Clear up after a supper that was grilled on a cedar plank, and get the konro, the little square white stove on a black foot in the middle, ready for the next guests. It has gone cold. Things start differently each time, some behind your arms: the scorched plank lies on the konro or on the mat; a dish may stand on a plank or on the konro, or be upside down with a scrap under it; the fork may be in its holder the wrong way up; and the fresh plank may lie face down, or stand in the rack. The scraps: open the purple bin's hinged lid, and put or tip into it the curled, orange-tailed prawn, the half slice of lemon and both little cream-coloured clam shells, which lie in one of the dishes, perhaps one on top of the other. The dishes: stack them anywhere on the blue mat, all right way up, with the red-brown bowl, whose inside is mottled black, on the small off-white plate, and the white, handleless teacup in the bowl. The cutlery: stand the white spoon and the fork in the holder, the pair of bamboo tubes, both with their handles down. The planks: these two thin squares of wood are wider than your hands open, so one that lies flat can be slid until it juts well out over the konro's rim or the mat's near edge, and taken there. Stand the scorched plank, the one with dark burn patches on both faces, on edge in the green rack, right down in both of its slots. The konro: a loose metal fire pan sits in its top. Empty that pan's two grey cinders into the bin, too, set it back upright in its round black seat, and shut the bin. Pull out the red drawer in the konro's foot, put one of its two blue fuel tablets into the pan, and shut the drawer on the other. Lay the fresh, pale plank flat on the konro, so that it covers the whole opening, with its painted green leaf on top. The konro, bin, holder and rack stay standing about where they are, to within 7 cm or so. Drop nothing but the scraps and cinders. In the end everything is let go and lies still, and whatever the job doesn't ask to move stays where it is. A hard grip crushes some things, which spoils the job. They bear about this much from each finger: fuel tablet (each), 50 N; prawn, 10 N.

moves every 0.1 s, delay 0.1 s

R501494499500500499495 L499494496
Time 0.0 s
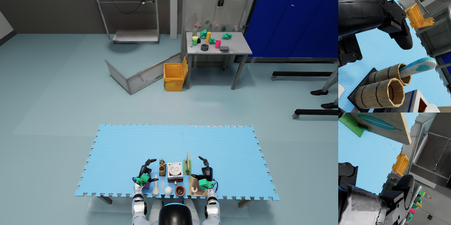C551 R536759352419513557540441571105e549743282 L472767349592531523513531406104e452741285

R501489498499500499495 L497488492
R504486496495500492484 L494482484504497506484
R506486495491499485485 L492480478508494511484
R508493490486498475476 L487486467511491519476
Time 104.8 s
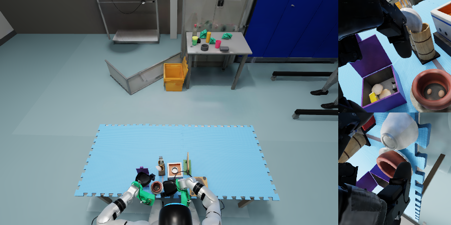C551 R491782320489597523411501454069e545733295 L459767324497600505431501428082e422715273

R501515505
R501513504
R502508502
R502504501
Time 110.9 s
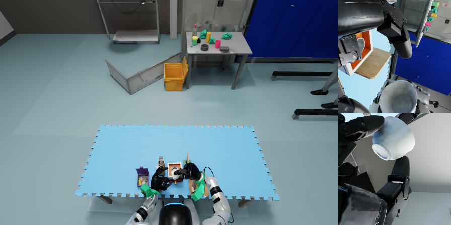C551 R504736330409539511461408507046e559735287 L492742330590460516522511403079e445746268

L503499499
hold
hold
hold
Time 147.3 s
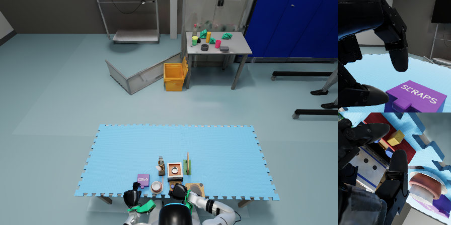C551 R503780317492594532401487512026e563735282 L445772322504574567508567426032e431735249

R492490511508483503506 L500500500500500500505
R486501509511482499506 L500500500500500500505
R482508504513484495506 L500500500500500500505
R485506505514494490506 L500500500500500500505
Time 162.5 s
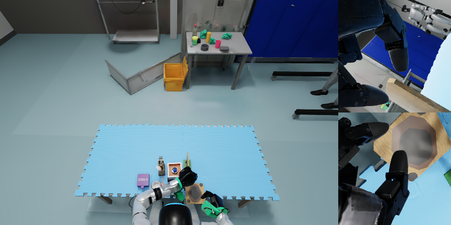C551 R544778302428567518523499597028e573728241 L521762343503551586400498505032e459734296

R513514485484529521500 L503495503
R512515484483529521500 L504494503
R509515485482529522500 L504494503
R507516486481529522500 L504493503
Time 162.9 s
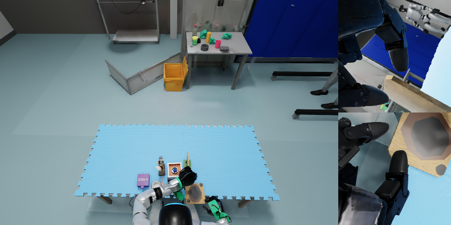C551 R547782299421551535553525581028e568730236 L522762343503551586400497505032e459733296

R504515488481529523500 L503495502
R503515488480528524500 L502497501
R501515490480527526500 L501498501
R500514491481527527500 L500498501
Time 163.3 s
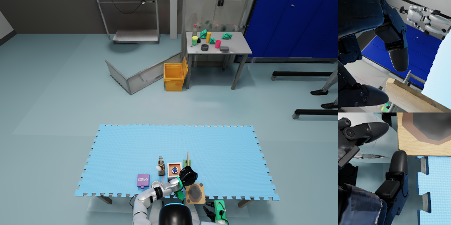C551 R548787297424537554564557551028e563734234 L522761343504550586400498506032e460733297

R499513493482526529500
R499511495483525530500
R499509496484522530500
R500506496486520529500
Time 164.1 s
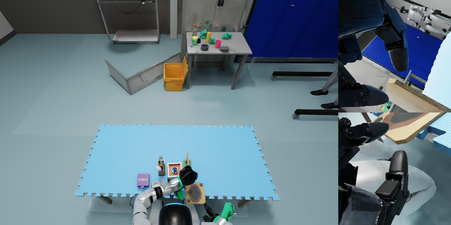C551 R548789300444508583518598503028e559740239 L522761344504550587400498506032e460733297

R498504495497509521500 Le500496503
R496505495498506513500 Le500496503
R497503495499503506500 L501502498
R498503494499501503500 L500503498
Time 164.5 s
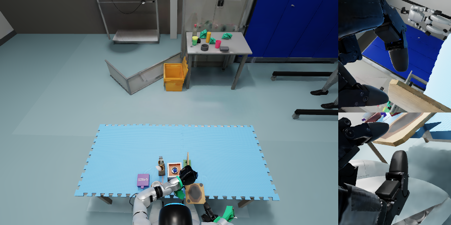C551 R547790300451499587500600501028e558741241 L522761344504549587400498506032e460732298

R499502494
R499502494
R499502493
R499502494
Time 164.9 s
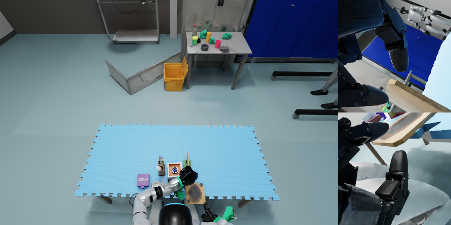C551 R547790301451498587499600502028e558741241 L522761344504550587400498506032e460732297

R499502496
R499501497
R500501497
hold
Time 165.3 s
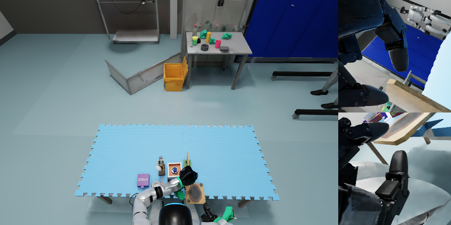C551 R546790300451499587499600501028e558741241 L522761344504550587400498506032e460732297

hold
hold
L500502505
L501505510
L501507514
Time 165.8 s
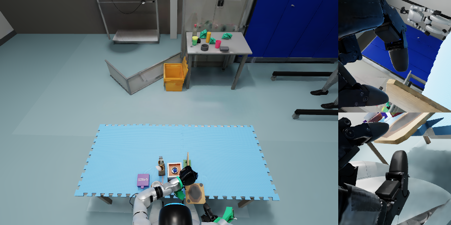C551 R547790300451499587499600501028e558741241 L523762345504550587400498506032e461732298

L500507516500499500500
L499506514
L499506512
L499503507
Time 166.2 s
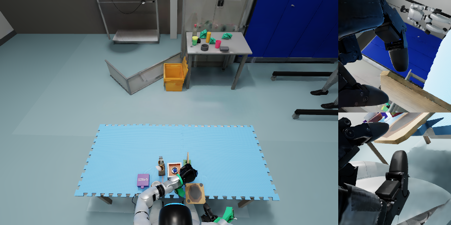C551 R547790300451499587499600501028e558741241 L523764349504550587400498505032e464732298

L499501504
L500499501500500500469
L500499501500499500469
L500499501500499500482
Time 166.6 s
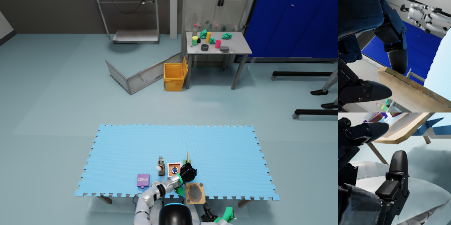C551 R547790300451499587499600501028e558741241 L523765350503550587400498505006e465732298

hold
hold
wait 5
L500490500
L500479500
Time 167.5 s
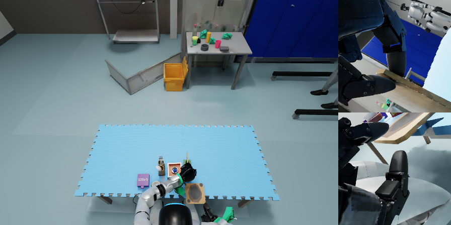C551 R547790300451499587499600501029e558741241 L522764350502550587400498504006e464731299

L501470498
L502467498
L498472496499500493498
L494477495498498485498
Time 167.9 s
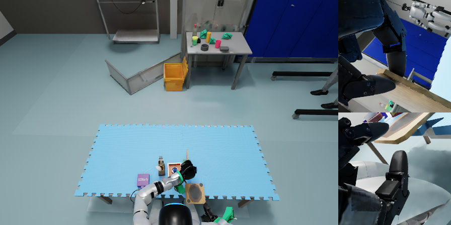C551 R547790300451499587499600501029e558741241 L522754350503549587400499504006e459729300

L482478494497496476498
L473474493497494469498
L467475491497493465498
L467476489498493463498
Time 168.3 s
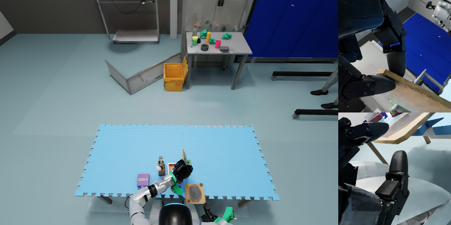C551 R547790300451499587499600501029e558741241 L513748347512552584405530495006e451733294

L468483489498493462498
L469487489498492462498
L472494488498491462498
L473500486498491462498
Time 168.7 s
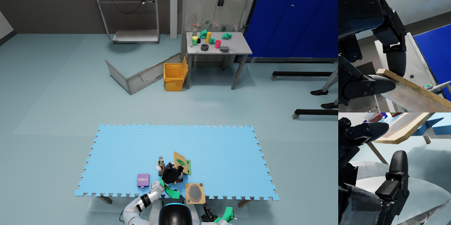C551 R547790300451499587499600501029e558741241 L502746343526548584429568483006e445740282

L478507485497491462498
L482512483496491462498
L484513482494493468498
L483512481493495474498
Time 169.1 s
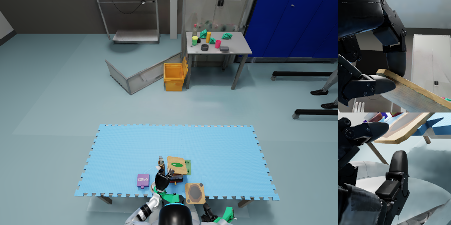C551 R547790300451499587499600501029e558741241 L495750338534539586469591472006e446745271

L488510485495499484498
L492510490497501491498
L499507493499503496499
L500507494
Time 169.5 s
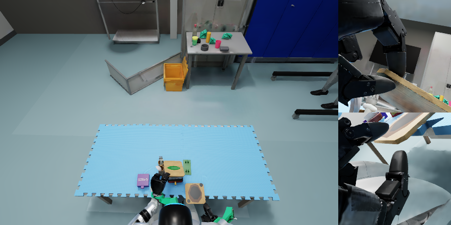C551 R547790300451499587499600501029e558741241 L491752335538537585482593467006e447747267

L503504494
L503503494
L503503494
L503503494
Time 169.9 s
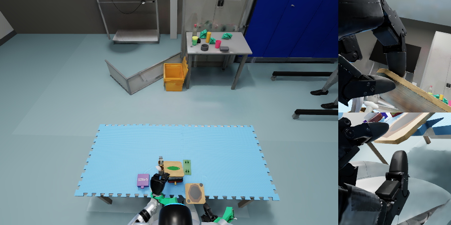C551 R547790300451498587499600501029e558741241 L490753335538537585483593467006e446747266

L503501495
L503501496
L502500497
hold
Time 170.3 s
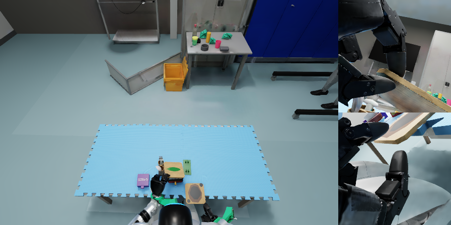C551 R547790300451498587499600501029e558741241 L491753334539537584483593467006e446747266

hold
hold
hold
L500505502502501498499
L500509503505502496499
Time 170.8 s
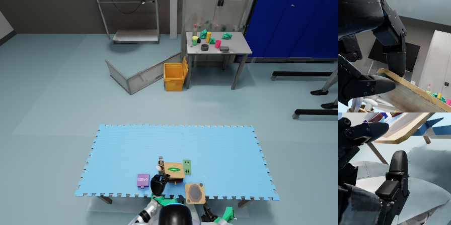C551 R547790300451498587499600501029e558741241 L491753334540536584483593468006e447747266

L500517504504502497499
L500521502
L500523502
L499525501
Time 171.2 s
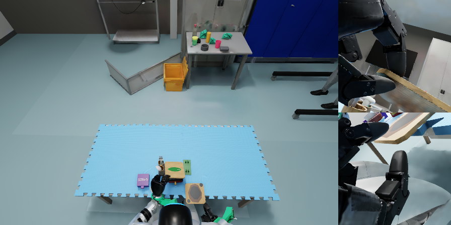C551 R547790300451498587499600501029e558741241 L492758335543529586487596475006e449747269

L499525501497500501498
L498523500
L498520501
L499518501497500502498
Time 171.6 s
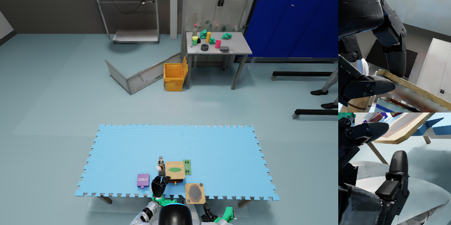C551 R547790300451498587499600501029e558741241 L492763335543529585487596475007e452748270

L499513501497500502497e508503499
L499510500497500502497e506502497
L498506500
L498506500
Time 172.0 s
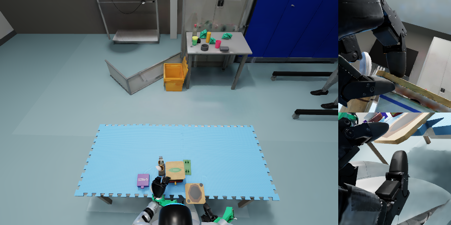C551 R547790300451498587499600501029e558741241 L492766335544529585487596474008e454748271

L499506500
L499506500
L499505500
L499504500
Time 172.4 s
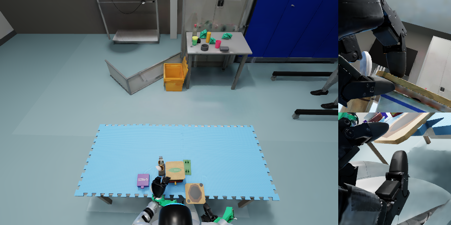C551 R546790300451498587499600501029e558741241 L491766335543530585486595473008e454748271

L499502500
L499502500
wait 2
L500501500500499500529
L500501500500499500529
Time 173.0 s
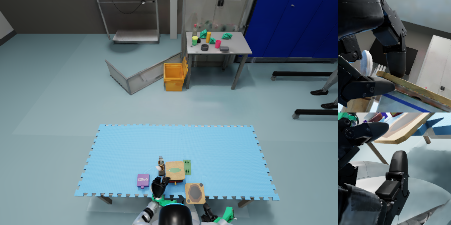C551 R546790300451498587499600501029e558741241 L491767335543532584485595472009e454748271

L500499500501500499521
L502494500502501498515
L502495500502501498511
L502496501502500499508
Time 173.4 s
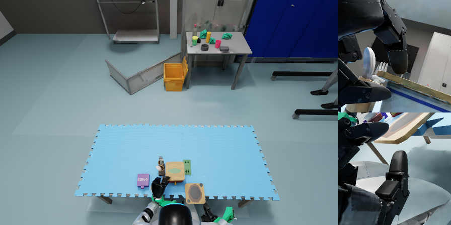C551 R546790300451498587499600501029e558741241 L491768335542533584485594471024e454748270

L501497501501500499507
L500499501500500500506
L500499500500500500506
R497500505 L496499492500500500505
R494500510 L492500483500500500505
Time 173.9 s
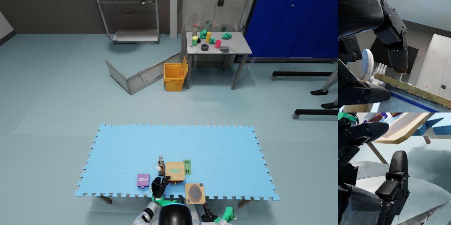C551 R546790300451499587499600501029e558741241 L491767334543532585486595472026e453748269

R492500513 L490499480499500500505
R492499516 L492497481498501501505
R493499514e488509508 L489491489489501504505
R494500511e488509507 L485487495481502507505e476491474
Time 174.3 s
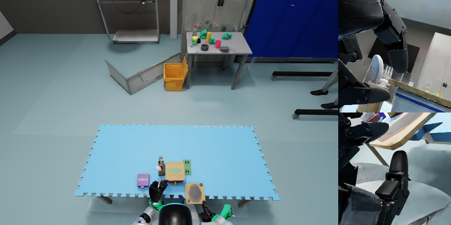C551 R543790304451498587498600501029e557743243 L487768327542538582482592466026e447747262

R498501505 L475480503475501508505e470485479
R502502501 L467477508473501508505
R500501501499500499469 L458476507473502507505
R500500501500500499469 L455477504474502505505
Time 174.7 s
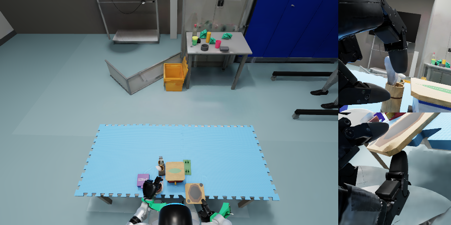C551 R543791305451499587498600500021e554745244 L475762328537568563470573439026e436739257

R499500502500500500481 L450477500476501504505
R499499502e493503502 L448475497478501502505
Re493504502 L445473494480501501505
L443471494482501499505
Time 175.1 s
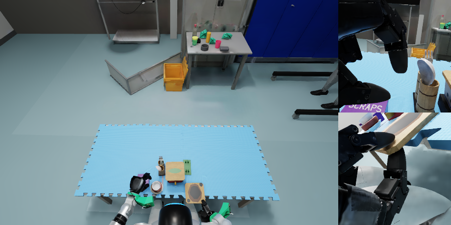C551 R543790306452499587498600500006e553745244 L457756326533586538464549420026e425725256

L440469494484500497505
L439467494487498496505
L446465500492496492505e496482501
L452465506497494490505e499494506
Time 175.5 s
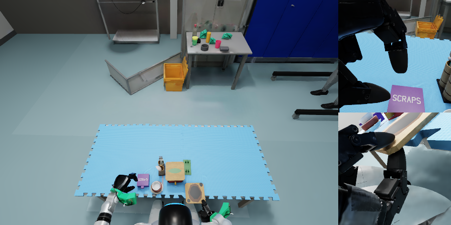C551 R543791306451499587498600500006e553745244 L437749322536591518465531412026e420713255

L463471508501493491505
L470479505502494495505
L482485504502496498505
L488488503503497499505
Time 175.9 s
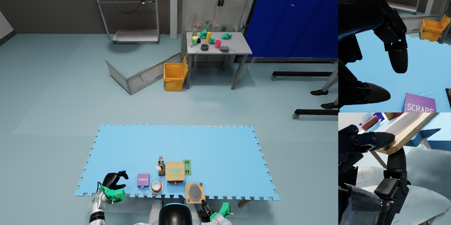C551 R543790306451499587498600500006e553745244 L428743324543588519472533410026e420713257

L493491503502498500505
L493490503503498500505
L493491503503498500505
L494491503503498500505
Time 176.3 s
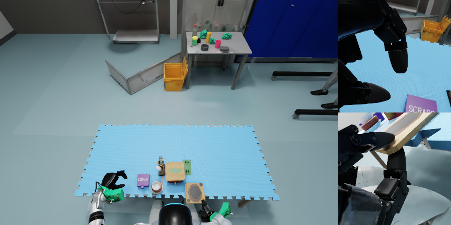C551 R543791306451499587498600500006e553745245 L428743324543588519473533410026e420713257

L496493502502498500505
L497496501501499500505
L498497501501499500505
L499499501500500500505
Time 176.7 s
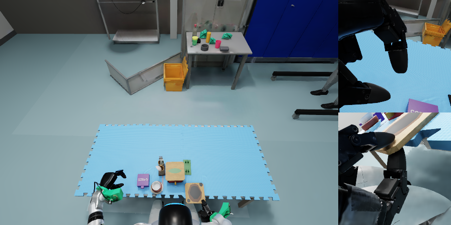C551 R543791306451499587498600500006e553745245 L427741324543588521474535410026e420712257

L500499501500500500505
L500500500500500500505
L500501499499500500505
L500501500500500500505
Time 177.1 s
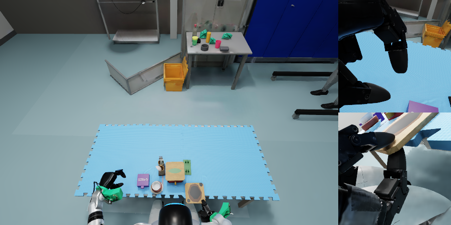C551 R543791306451499587498600500006e553745245 L426741324543588522474535410026e420712257

L501500500500500500505
L501501500500500500505
L501501500500500500505
L500500500500500500505
L500500500500500500505
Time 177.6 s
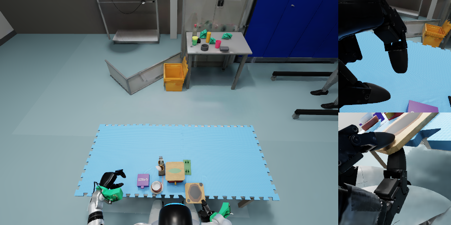C551 R543791306451499587498600500006e552745244 L427741324543588522474535410026e420712257

R500493500 L500501500500500500505
R500485500 L500500500500500500505
R499479499506497496498 L500500500500500500505
R498477498511494492498 L500500500500500500505
R500476497518488484498 L500500500500500501505
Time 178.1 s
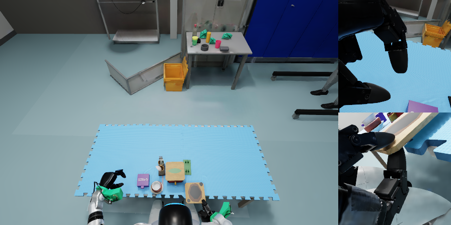C551 R543786305450499586501600502006e552745242 L427741324543588522474535410026e420712257

R503475497523484478498 L500500500500500500505
R511478503524481475498 L500500500500500500505
R518482509524481475498 L499500500500500500505
R521481513522481476498 L499500500500500500505
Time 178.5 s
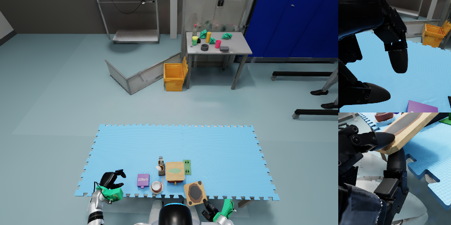C551 R546778305430493571525591533006e558741239 L427741324543588522474535410026e420712257

R520478514522481476498 L500500500500500500505
R519473517522481476498 L500501500500500500505
R518471520522481476498 L500501500500500500505
R517469524522481475498 L500501499500500500505
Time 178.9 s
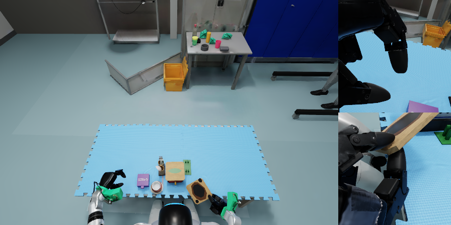C551 R553770311414500551536570562006e566736243 L427741324543588522474535410026e420712257

R516468525521481475498 L500500499500500500505
R515468526521481474498 L500500500500500500505
R514468526520482474498 L500499501500500500505
R512468526521482474498 L500499500500500500505
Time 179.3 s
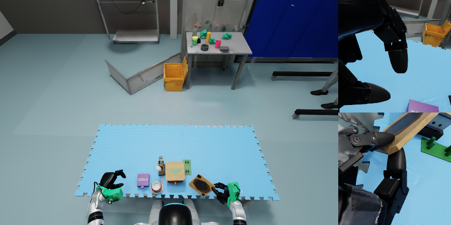C551 R558759320406517530534542584006e573731251 L427741324543588522474535410026e420712257

R510467526521482473498 L500500500500500500505
R506467526521482473498 L500500500500500500505
R503467526521482472498 L500499500500500500505
R499469525522483472498 L500500500500500500505
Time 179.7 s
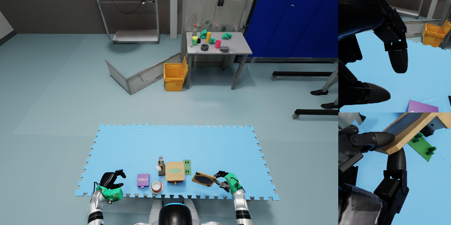C551 R559748329409540514520511597006e577726259 L427741324543588522474535410026e420712257

R496470523522483471498 L500499500500500500505
R492473521523482471498 L500499500500500500505
R489474520524482470498 L500499500500500500505
R486478518524482470498 L500500500500500500505
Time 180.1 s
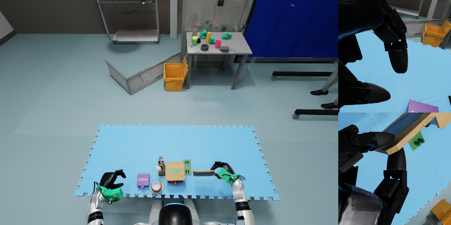C551 R555740337424565508496484599006e579722267 L427741324543588522474535410026e420712257

R484481516525482470498 L500500500500500500505
R480486514525481471498 L500500500500500500505
R478489512526480471498 L500500500500500500505
R476494510526480471498 L500500500500500500505
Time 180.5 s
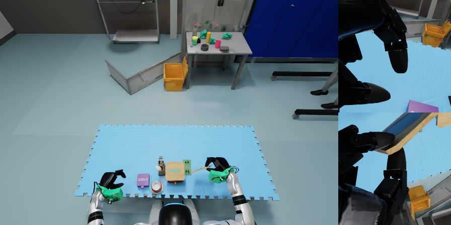C551 R547737341448584512464465587006e578720273 L427741324543588522474535410026e420712257

R475499509526479471498 L500500500500500500505
R476505508525478472498 L500500500500500500505
R477508508524478473498 L500500500500500500505
R479513509522477474498 L500500500500500500505
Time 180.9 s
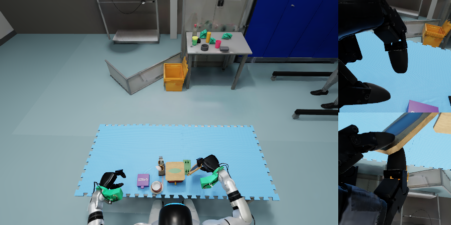C551 R538740343473593526431462561006e576721278 L427741324543588522474535410026e420712257

R481516510522477474498 L500500500500500500505
R485517511519477474498 L500500500500500500505
R489518511516478475498 L500500500500500500505
R493516512513479476498 L500500500500500500505
